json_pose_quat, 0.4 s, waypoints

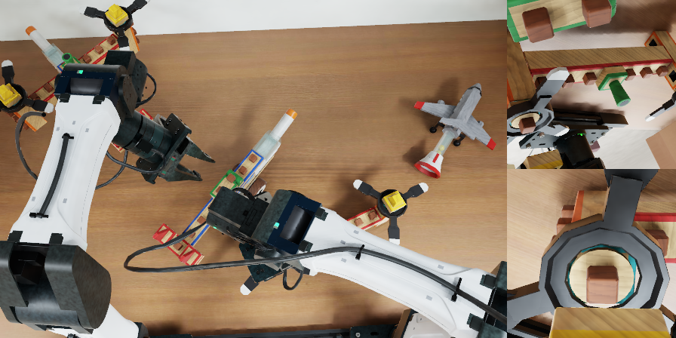R 150 -10 167, 2 1 -100, 38 -93 0, 31. L 294 107 239, -17 -63 -76, 68 -63 37, 28. Camera 30 27 893, 36 -1 -93, -5 -100 -1
{"right": {"position": [0.150, -0.010, 0.167], "rotation": [0.003, -0.981, -0.193, -0.011], "gripper": 0.031}, "left": {"position": [0.294, 0.107, 0.239], "rotation": [0.285, 0.879, 0.324, -0.201], "gripper": 0.028}}

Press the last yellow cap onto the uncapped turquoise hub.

{"right": {"position": [0.149, -0.015, 0.151], "rotation": [-0.007, -0.981, -0.193, 0.004], "gripper": 0.000}, "left": {"gripper": 0.030}}
